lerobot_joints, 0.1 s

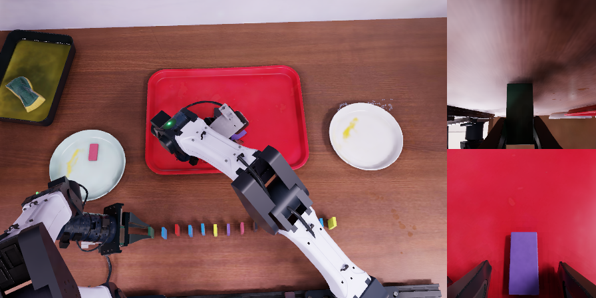R joints 44 150 122 -74 46 107, 406 -11 16, 41 -61 -67, -83 -56 0, 46. L joints 22 91 35 -55 42 -60, 170 199 40, 2 -72 -70, 100 1 1, 19. Camera 27 28 902, 36 -1 -93, -4 -100 0
{"right_j1.pos": 44.5, "right_j2.pos": 150.2, "right_j3.pos": 122.5, "right_j4.pos": -74.4, "right_j5.pos": 46.5, "right_j6.pos": 106.6, "right_grip.pos": 49, "left_j1.pos": 22.1, "left_j2.pos": 90.6, "left_j3.pos": 34.7, "left_j4.pos": -54.6, "left_j5.pos": 41.9, "left_j6.pos": -60.3, "left_grip.pos": 20}

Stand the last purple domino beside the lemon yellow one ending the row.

{"right_j1.pos": 44.6, "right_j2.pos": 150.4, "right_j3.pos": 122.4, "right_j4.pos": -74.5, "right_j5.pos": 45.8, "right_j6.pos": 106.5, "right_grip.pos": 41, "left_j1.pos": 22.4, "left_j2.pos": 91.9, "left_j3.pos": 35.1, "left_j4.pos": -54.8, "left_j5.pos": 42.1, "left_j6.pos": -59.9, "left_grip.pos": 18}
